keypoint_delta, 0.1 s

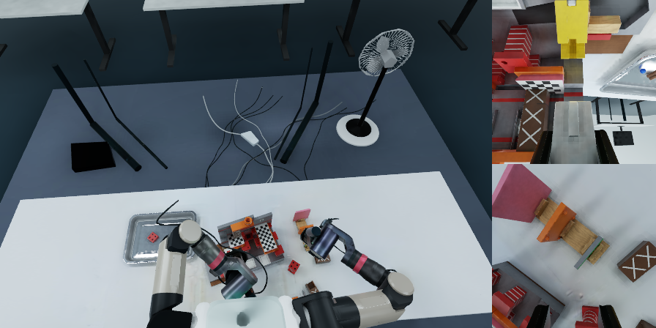R 269 1258 459, -3 94 34, 76 24 -60, 40. L -91 1231 394, -23 71 67, -94 1 -33, 32. Camera 1426, -1 82 57, 100 2 0

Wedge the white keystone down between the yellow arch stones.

R500500500504501497497499503 L500500501529497512469498491
